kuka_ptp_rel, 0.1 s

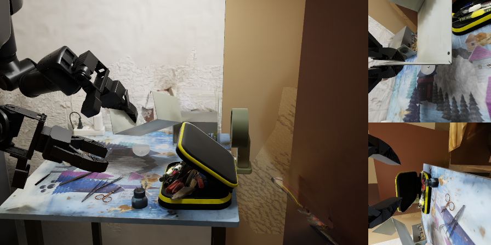R joints -9 -60 63 -130 132 0 55, 374 -138 136, 89 17 -42, -19 98 1, 75. L joints 3 22 -30 -124 -114 16 -92, 397 217 125, 52 37 -77, -85 35 -40, 3. Camera 543 -989 515, 1 95 -32, 100 -2 0

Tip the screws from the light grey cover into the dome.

R: GRIP(75.3)
L: PTP_REL {A1 -3.60, A2 -0.79, A3 0.57, A4 3.89, A5 -2.12, A6 -1.50, A7 -2.44}
L: GRIP(0.0)
